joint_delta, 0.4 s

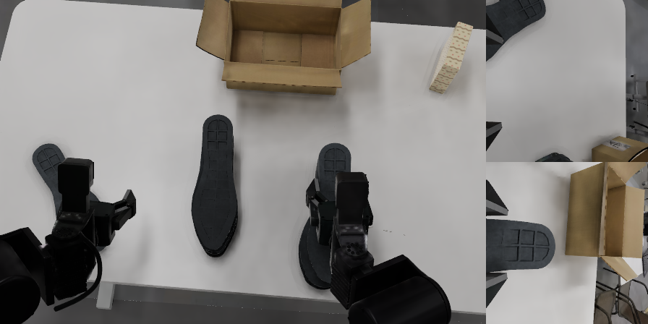R joints -4 -15 23 -113 -30 48 -28, 498 -100 102, 81 12 -57, 16 -99 2, 60. L joints -8 68 -40 -122 84 15 51, 424 290 105, 70 5 -71, 6 -100 -1, 78. Camera 142 6 1094, 36 5 -93, 15 -99 0

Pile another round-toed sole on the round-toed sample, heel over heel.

R492500535573481409454467 L533441532548520425611501
